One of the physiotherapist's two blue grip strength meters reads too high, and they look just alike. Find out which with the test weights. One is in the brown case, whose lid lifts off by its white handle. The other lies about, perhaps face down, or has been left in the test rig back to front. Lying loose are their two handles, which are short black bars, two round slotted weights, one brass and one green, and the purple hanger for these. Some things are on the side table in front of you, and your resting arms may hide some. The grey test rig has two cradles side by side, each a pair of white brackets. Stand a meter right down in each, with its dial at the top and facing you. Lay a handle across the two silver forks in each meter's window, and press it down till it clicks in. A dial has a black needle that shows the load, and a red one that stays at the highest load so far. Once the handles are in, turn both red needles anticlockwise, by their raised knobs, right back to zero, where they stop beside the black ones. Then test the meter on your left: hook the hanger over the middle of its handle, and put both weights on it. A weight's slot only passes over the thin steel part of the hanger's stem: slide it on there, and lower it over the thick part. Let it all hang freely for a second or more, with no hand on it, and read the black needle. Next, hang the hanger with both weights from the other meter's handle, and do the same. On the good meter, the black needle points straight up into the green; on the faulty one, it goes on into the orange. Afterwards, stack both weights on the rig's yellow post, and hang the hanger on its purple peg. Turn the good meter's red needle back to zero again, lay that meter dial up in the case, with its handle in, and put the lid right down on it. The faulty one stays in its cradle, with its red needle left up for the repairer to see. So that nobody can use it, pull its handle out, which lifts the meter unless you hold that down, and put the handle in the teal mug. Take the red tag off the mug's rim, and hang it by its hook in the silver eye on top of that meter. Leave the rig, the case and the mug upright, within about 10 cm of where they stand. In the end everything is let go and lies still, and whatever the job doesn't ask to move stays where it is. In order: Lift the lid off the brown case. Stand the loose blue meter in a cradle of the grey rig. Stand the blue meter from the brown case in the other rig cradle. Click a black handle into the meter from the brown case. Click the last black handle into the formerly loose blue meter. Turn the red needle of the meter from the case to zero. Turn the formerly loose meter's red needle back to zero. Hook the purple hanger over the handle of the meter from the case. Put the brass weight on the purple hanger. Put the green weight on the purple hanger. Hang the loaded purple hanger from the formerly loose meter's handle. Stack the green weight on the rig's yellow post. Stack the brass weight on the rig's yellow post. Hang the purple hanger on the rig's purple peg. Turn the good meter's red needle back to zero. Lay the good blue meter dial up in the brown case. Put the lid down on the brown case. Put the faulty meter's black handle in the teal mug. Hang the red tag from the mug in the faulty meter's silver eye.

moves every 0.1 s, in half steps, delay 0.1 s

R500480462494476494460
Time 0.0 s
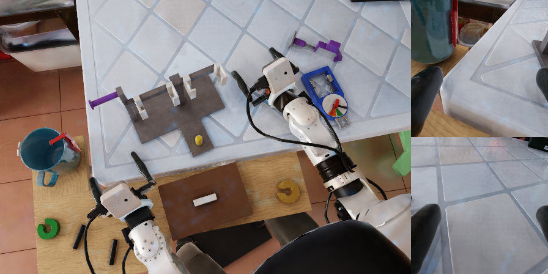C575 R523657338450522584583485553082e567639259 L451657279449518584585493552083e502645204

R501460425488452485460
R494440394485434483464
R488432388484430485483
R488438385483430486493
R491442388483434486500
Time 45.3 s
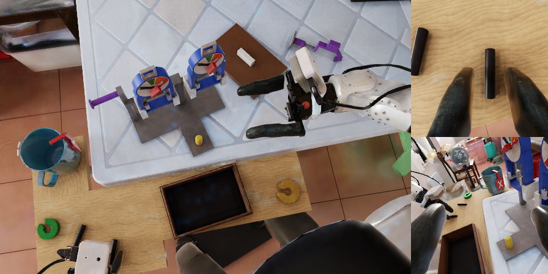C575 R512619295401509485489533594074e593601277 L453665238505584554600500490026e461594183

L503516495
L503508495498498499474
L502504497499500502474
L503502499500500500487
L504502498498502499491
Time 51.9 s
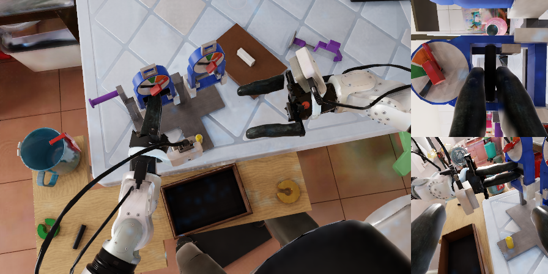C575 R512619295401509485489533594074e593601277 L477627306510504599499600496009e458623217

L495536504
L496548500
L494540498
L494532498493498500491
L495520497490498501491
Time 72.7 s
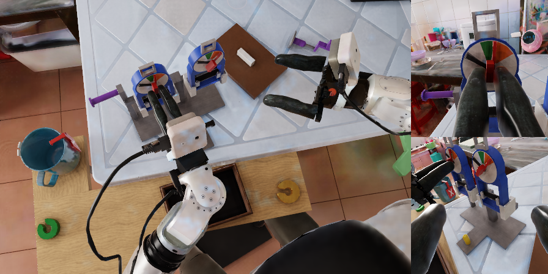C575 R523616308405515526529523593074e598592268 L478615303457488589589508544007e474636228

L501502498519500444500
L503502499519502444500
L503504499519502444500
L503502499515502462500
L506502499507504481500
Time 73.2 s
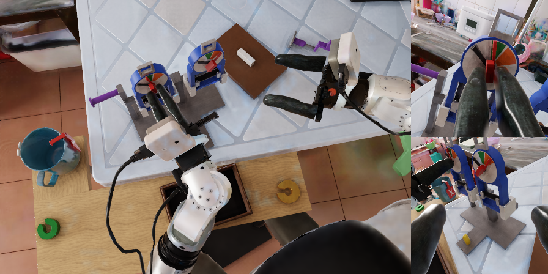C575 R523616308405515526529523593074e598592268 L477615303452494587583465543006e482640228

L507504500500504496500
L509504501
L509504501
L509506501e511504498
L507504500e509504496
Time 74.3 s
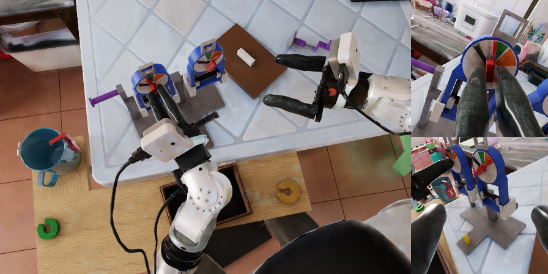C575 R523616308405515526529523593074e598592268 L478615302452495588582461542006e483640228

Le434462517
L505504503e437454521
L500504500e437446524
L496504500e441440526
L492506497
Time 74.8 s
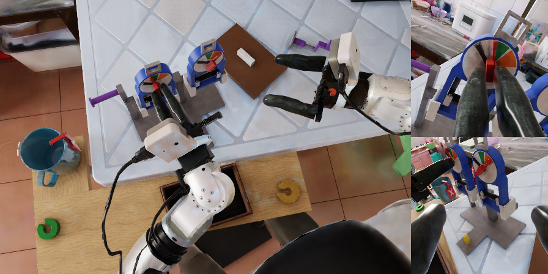C575 R523616308405515526529523593074e598592268 L479615303454494588582460540007e472633231

L488506497497494498500
L487504499497494501500
L487502499
L491500499
L493500500
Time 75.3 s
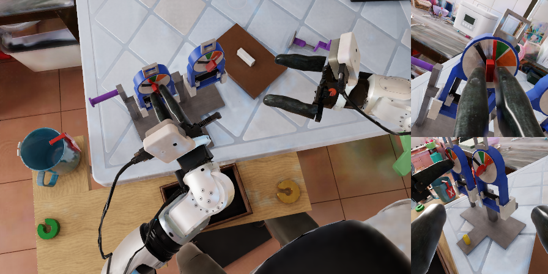C575 R523616308405515526529523593074e598592268 L478615302453495588582460542007e469629233

hold
hold
hold
hold
L498500499515500469500
L498500499530498441500
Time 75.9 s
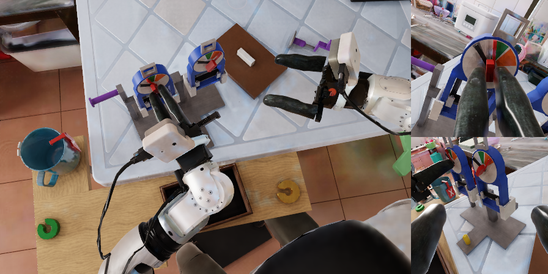C575 R523616308405515526529523593074e598592268 L478615303452495588581458542006e469629233

L496498500542496420500
L494500498544496416500
L494500498529498443500
L494498498516498467500
L498498499505500489500
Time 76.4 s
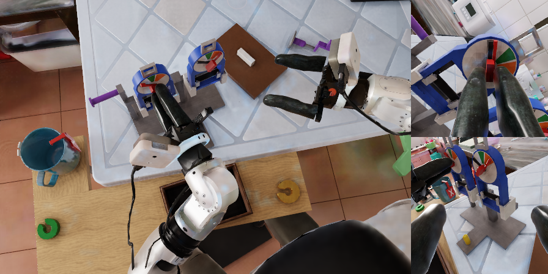C575 R523616308405515526529523593074e598592268 L478615303449498586549417527007e477635232

L500500500503500495500
L501500498502500497517
L501500498501500498517
L501500498501500498511
hold
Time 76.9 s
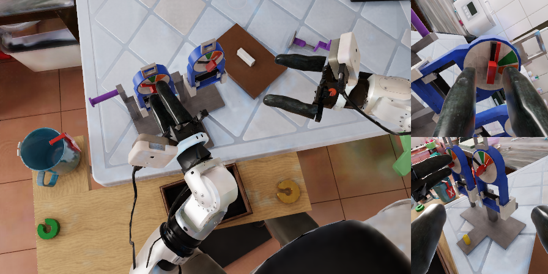C575 R523616308405515526529523593074e598592268 L478616303449499586546415526022e477636233

hold
hold
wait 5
R478500500490524512460 L509500487
R458500499480548528460 L517500473
R445502493470564536463 L476502449485500519500
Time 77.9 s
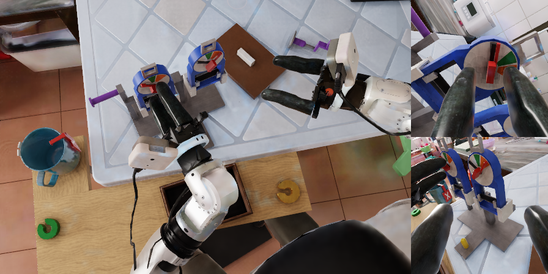C575 R521615309407511534536526589052e597595269 L478615301448498586545414525023e476635230

R443514490466566535481 L429504433471500538500
R443522485463564531492 L396506425459500550500
R441524481466564528500 L397504427459502545500
R442520480469564526500 L398502430459502545500
R442516480472564525500 L393502430459502545500
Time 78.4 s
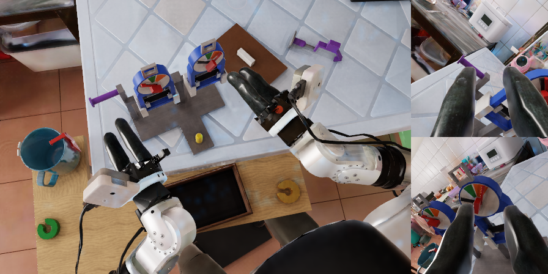C575 R508615310435499576560561552024e583625271 L460617286447502585568441544023e460625213

R466514486485542512500 L433498457476502527500
R486508489497518501500 L470494483492500509500e497468472
R498502492503502495500 L498494503
R492496490 L493498500
R492494490 L491498499
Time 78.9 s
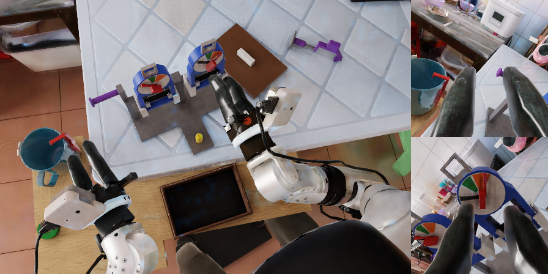C575 R503617309456504590565570529024e564637267 L450617279448506585576459550023e455612200

R490494489503494502500 L492500497
R494494491 L492500497
R494494494 L494500498
R499496497 L496500500
hold
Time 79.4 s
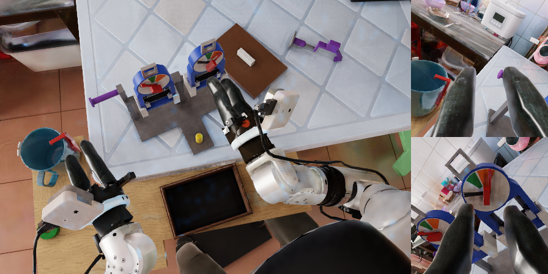C575 R502617308454503589565569531024e564637267 L449617279447506585576459550023e455612200

hold
hold
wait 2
R492502516501502498500
R485502531502502497500
R485504535
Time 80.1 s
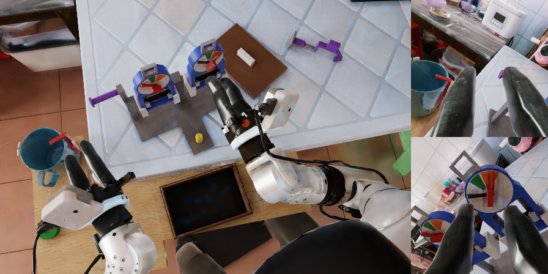C575 R502616308454501589564569533024e564637268 L449617279447506585576460551023e455612200

R491508530499502494500
R495506518
R497504512
R497502508498502499495
R498502506500502500495
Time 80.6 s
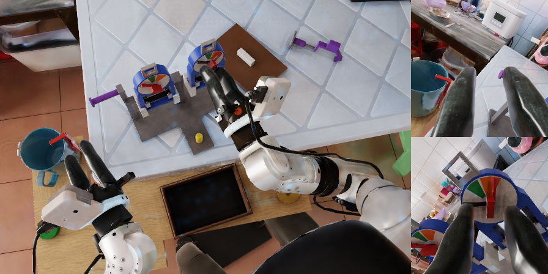C575 R500617312455502589566568532023e562636270 L449617279447506585576460551023e455612200

R500502504500502500495
R501502506500502500495
R502500504500502500495
R501500503500500500495
R501500503500500500495
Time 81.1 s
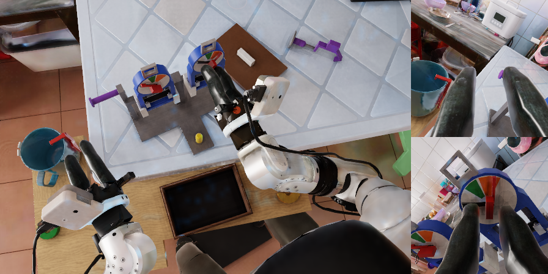C575 R499617313455502589566568532015e561636270 L449617279447506585576460551023e455612200

R500500500500500500495
R500500500498500499495
R500500500498500499495
R500500500500500500495
R500500500500500500495
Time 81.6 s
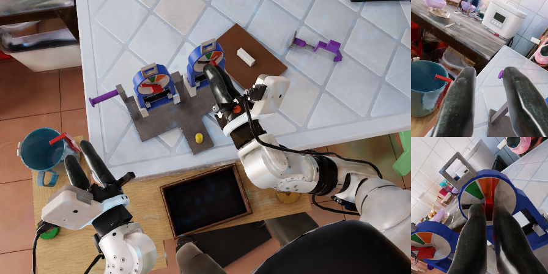C575 R500617313455502589566568532006e561636270 L449617279447506585576460551023e455612200

R500500500500500500495
R500500500500500500495
R500500500517502480508
R500498500535506460500
R500498500549510446500
R498498499551510442500
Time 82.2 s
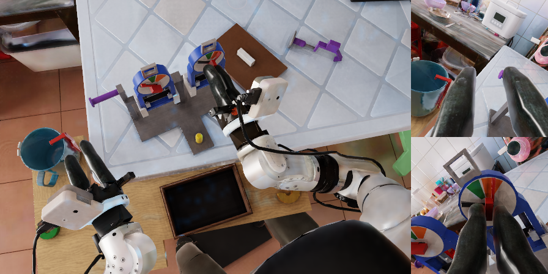C575 R500617313457498590575554538006e563635272 L449617279447506585576460551023e455612200

R500498500553508443500
R498498499553504443500
R498496499554502444500
R497496498554502444500
R497496498554498444500
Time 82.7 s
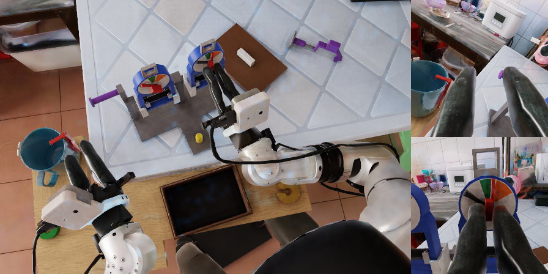C575 R500616313455481588589502546006e566630278 L449617279447506585576460551023e455612200

R497496498553494446500
R498498499552492445500e529468518
R498498496552492445500e527466517
R495498497548490447500
R495498497543488451500
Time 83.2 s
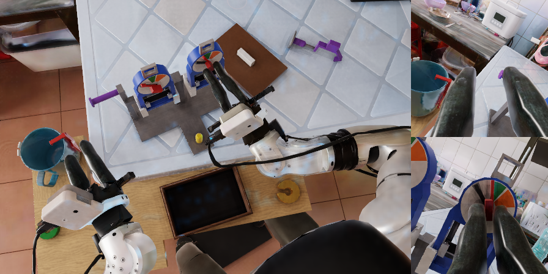C575 R500616313441471575576449540006e572623283 L449617279447506585576460551023e455612200

R495500497537486453500
R496500495536486454500
R496500495529488462500
R498502496524490470500
R497502498512494484500
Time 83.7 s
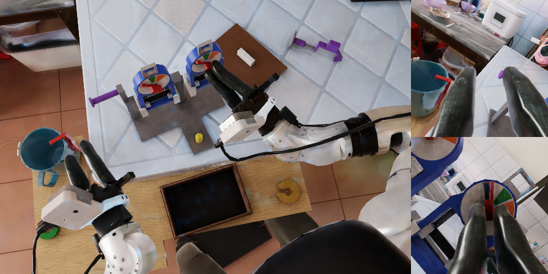C575 R500615313425474561551418528006e576613287 L449617279447506585576460551023e455612200

R497502498505496492500
R497502501502498497517
R497502501501500498517
R499500502501500498511
R502494504
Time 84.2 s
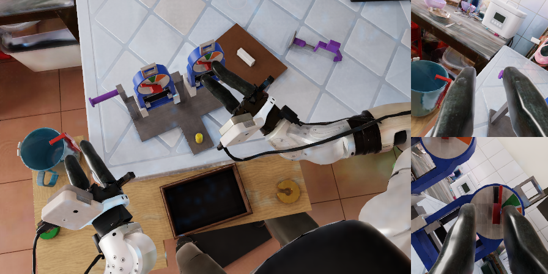C575 R499616312422477558545415527021e577612288 L449617279447506585576460551023e455612200

R502494504
R501494503
R501494503
R501496503
hold
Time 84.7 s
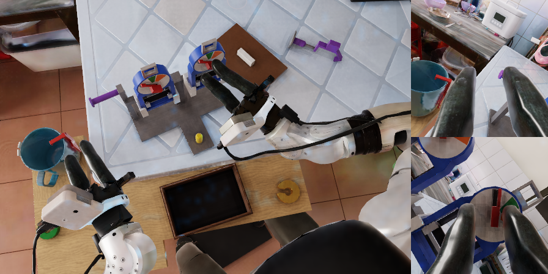C575 R499616312422477558545415526022e577611288 L449617279447506585576460551023e455612200

hold
hold
R513504491
R526508481
R543516492516484482500
R551524506532468461500
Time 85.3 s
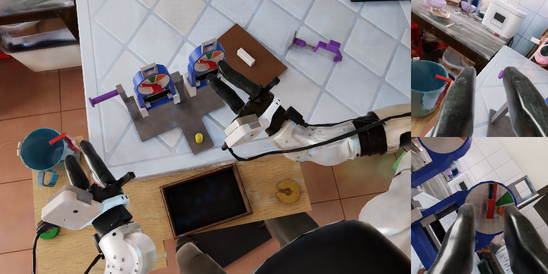C575 R502616312422477558544413524022e579609287 L449617279447506585576460551023e455612200

R558532518542456446500
R556540517538452444500
R560542521539454442507
R563542524542454441507
R568544527541456439500
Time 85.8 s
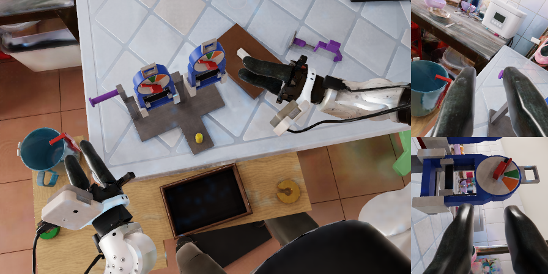C575 R514620316403496525504400500026e586593285 L449617279447506585576460551023e455612200

R573544530541458439500
R578544533541462439500
R579542536544462438500
R579540536544462438500
R582540538544462438500
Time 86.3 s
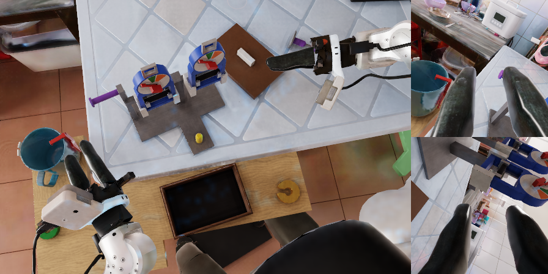C575 R526628321406535495470414459028e582591287 L449617279447506585576460551023e455612200

R582542538543464440500
R583548537541464439500
R572540539542466446500
R562538540543466451500
R552534541541466458500
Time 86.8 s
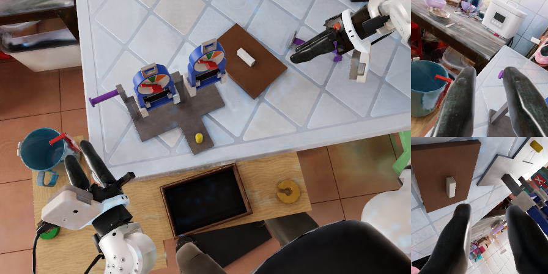C575 R539634329431572489460450423028e576589291 L449617279447506585576460551023e455612200

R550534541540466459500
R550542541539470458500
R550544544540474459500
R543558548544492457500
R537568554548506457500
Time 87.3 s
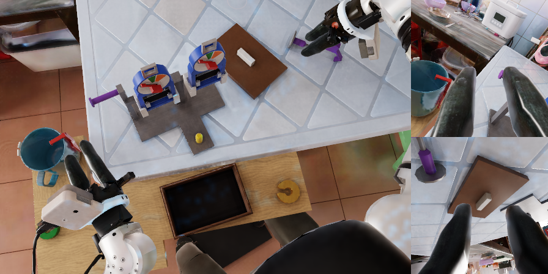C575 R547642338456590501473488404028e572587294 L449617279447506585576460551023e455612200

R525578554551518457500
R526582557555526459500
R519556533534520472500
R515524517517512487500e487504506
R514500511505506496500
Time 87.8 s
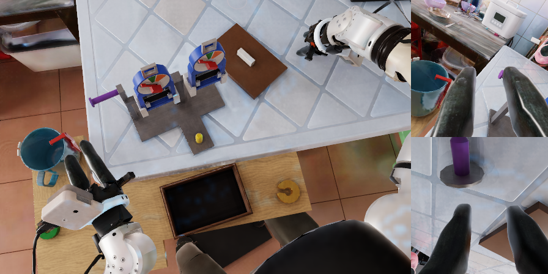C575 R550656347481592535468528410028e570590295 L449617279447506585576460551023e455612200

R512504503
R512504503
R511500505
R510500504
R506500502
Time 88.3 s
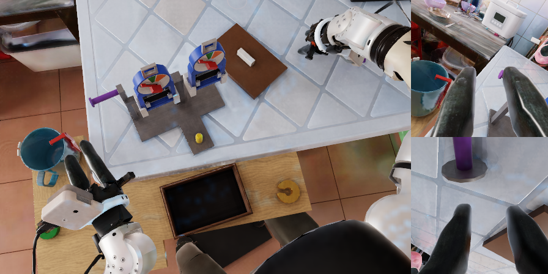C575 R551656348483592536467529410028e569589295 L449617279447506585576460551023e455612200

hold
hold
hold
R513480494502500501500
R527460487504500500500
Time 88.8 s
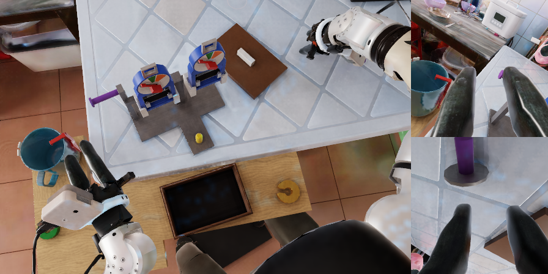C575 R552656348483592537466530411028e570588294 L449617279447506585576460551023e455612200

R538456477506500502500
R540470471506496499500
R537508469510496499500
R532536473516494501500e522498483
R526548500523492505500e503516502
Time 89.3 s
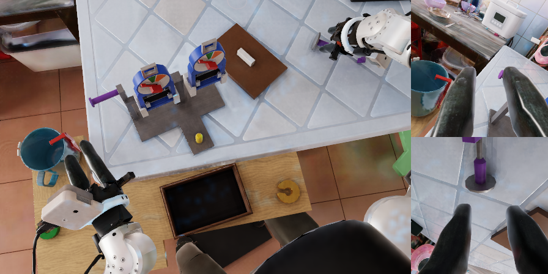C575 R560650344482588543465535413028e578583289 L449617279447506585576460551023e455612200

R532544525528494508500
R522526528522498507500
R511504519512500503500
R502494508
R504502500
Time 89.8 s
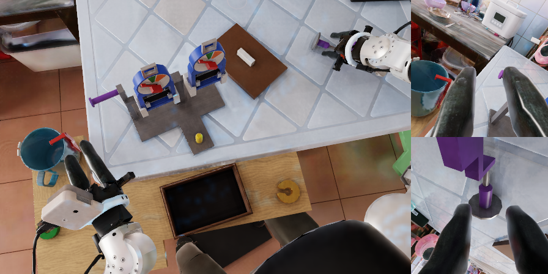C575 R564656347477581554466545417028e578587290 L449617279447506585576460551023e455612200

R504502498
R504502498
R504502498
R504502498
R504502498
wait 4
R496522514
R489540529503500499500
R487534535
R495510535509502501500
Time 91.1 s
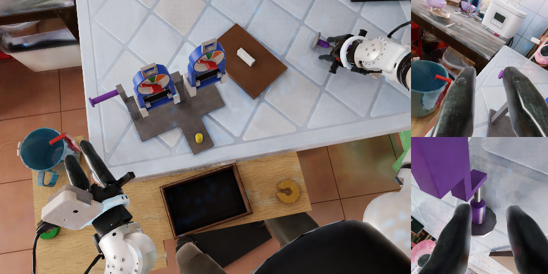C575 R564662349478582553467545417028e576591292 L449617279447506585576460551023e455612200

R492510512
R493510503
R490508496497498501470
R492508495497496501470
R490512489493496500483
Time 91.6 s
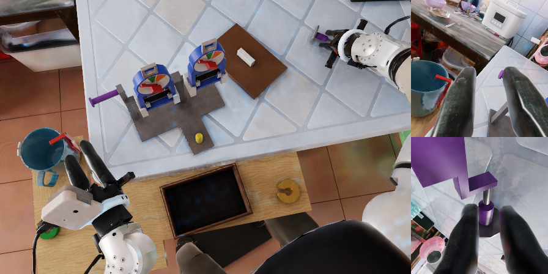C575 R564661353480578559465550421015e574595293 L449617279447506585576460551023e455612200

R490516486491496499488
R491514487493496500488
R493512488493496500488
R493490488493496500490
R495470490494498498490
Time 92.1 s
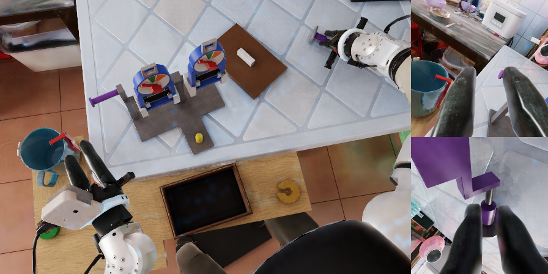C575 R563661353479579557465549420012e574594293 L449617279447506585576460551023e455612200

R500468493
R511466505505502496490
R511476509506502499490
R507478512506502499490
R506482513507502500490
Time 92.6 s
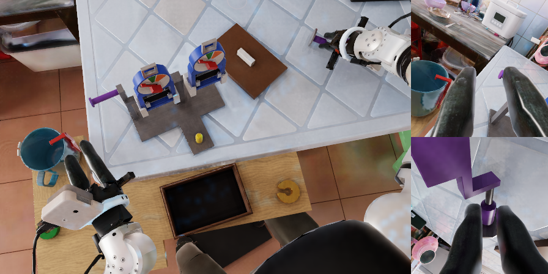C575 R562658350477583552467544416012e575590292 L449617279447506585576460551023e455612200

R506482513508502498490
R506484513508502498490
R506486513508502498490
R506484516508502498490
R506488513507502500490
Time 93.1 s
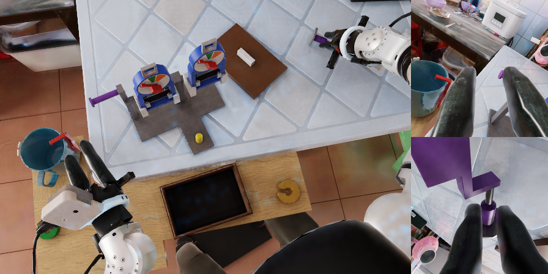C575 R562657350478582552467544417012e575589292 L449617279447506585576460551023e455612200

R504490509
R501494506
hold
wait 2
R497512501
R497526501
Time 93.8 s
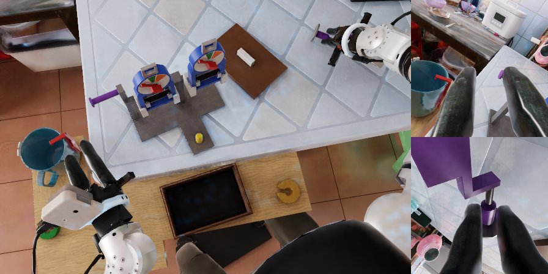C575 R563656351478581555467547418012e575589292 L449617279447506585576460551023e455612200

R500530500
R499524502
R499514502
R499508502
R500504500499502502514
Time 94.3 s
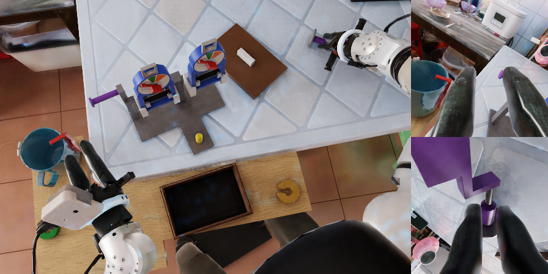C575 R563661352478581555468547418012e574593293 L449617279447506585576460551023e455612200

R499504497499500502507
R499506497
R500506496
R502504497
R499504497
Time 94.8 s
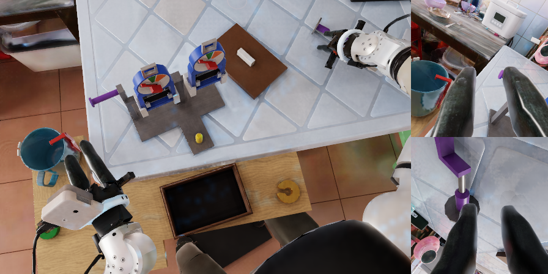C575 R563661352478580555467547418019e574593293 L449617279447506585576460551023e455612200

R499502497
hold
hold
hold
hold
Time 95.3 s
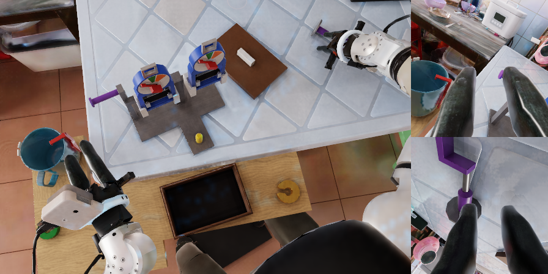C575 R563661351478581555467547418019e574593293 L449617279447506585576460551023e455612200

hold
hold
hold
R496472500500502504500
R489444498499504509500
R462438492494510532500
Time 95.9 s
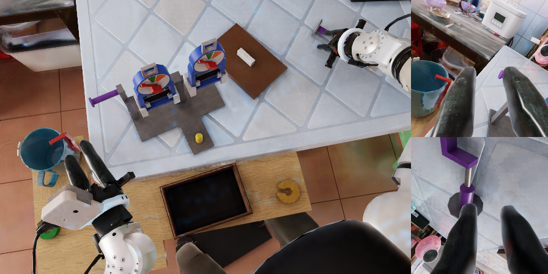C575 R562658352477580556465547419019e575592293 L449617279447506585576460551023e455612200

R446454484490516548500
R421460486489522569500
R405452489492524580500
R398448492493524586505
R399446490492526587505
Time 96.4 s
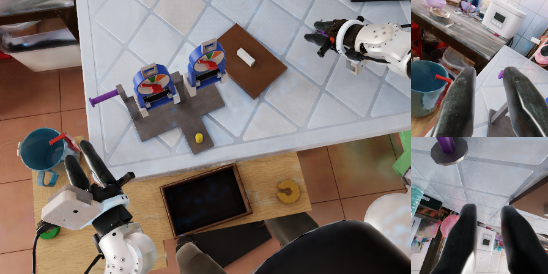C575 R550647350455569556439522424020e578587290 L449617279447506585576460551023e455612200

R400444493492526587500
R404444494492528587500
R411440498495528587500
R417438500495528587500
R446438511494528584500
